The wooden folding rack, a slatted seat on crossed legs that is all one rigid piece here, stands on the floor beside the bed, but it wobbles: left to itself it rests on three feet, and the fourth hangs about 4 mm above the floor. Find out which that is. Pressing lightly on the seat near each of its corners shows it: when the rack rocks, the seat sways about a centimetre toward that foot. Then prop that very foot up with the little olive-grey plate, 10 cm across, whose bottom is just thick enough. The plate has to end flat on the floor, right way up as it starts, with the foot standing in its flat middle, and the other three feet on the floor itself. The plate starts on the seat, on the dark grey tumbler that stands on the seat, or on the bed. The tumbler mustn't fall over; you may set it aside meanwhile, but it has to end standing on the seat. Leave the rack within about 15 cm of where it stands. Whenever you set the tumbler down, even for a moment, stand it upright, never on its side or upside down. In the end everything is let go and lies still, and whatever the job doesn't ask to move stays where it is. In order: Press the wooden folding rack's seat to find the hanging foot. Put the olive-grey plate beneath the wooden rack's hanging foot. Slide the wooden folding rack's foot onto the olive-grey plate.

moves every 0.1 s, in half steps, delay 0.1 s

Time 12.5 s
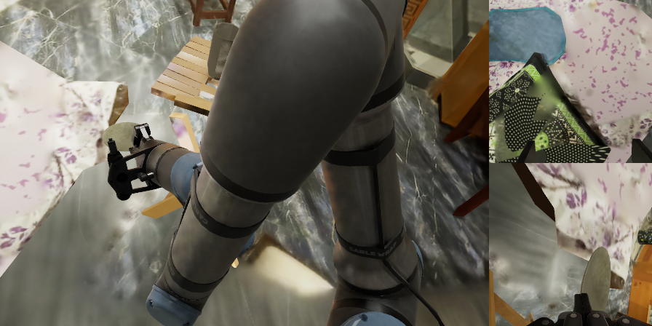C549 R484669389459564565465424554003 L378574302480588543591501541087

R721566430479468486498
R717584441481472485498
R714598449481474485498
R709612464485478487498
R705624474486482488498
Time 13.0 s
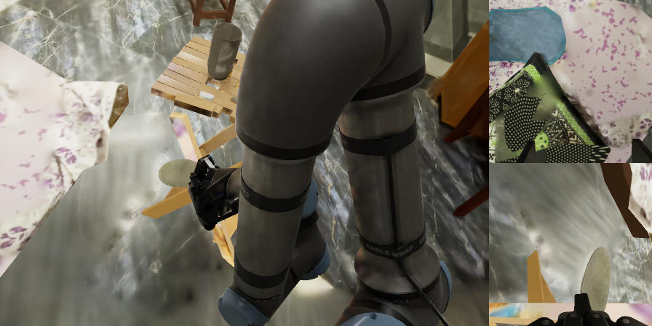C549 R517679380455574551451432555003 L378574302480588543591501541087

R699636488490488493498
R694646498495492494498
R684656507499498499498
R678664516501500501498
R668674519505504506498
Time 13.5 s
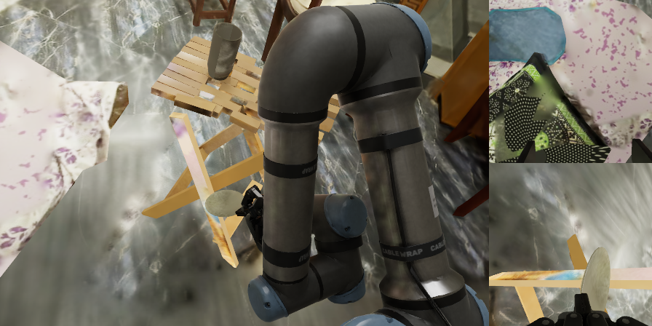C549 R547700379456578544444437555003 L378574302480588543591501541087

R662680522508508509498
R652690523511512512498
R645696524514514512498
R627706522515518513498
R610714521516520515498
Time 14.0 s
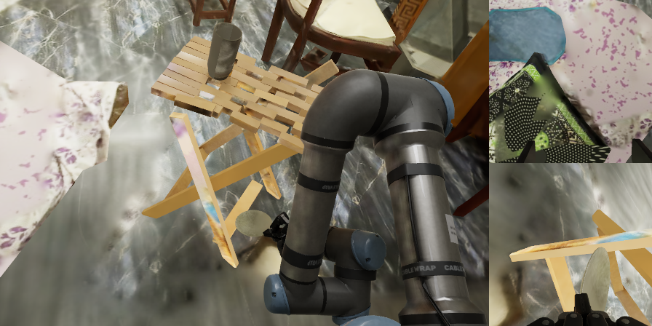C549 R570727384454574549450433554003 L378574302480588543591501541087

R584722518519522515498
R563726515521524516498
R538712511522524515498
R520698506522524515498
R506668503518520513498
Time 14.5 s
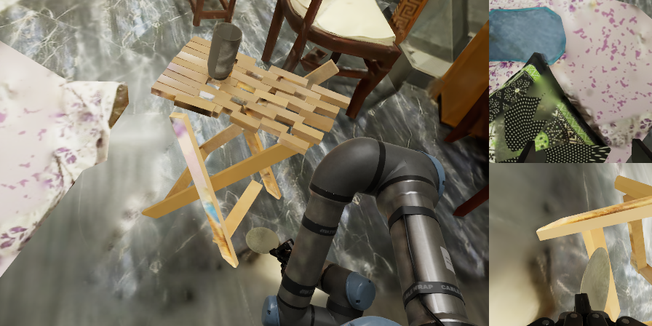C549 R582759388455565562462424552003 L378574302480588543591501541087

R497644500517518512498
R496608498511514509498
R494580497508510506498
R496552496506506503498
R496532496
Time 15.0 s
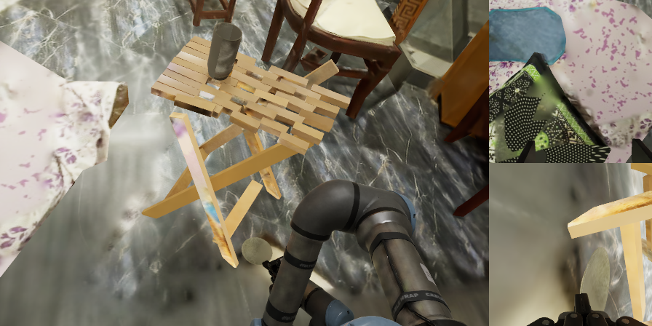C549 R583779389458557570470418549003 L378574302480588543591501541087

R497518494
R499510496
R499506496
R499504496
R499504496
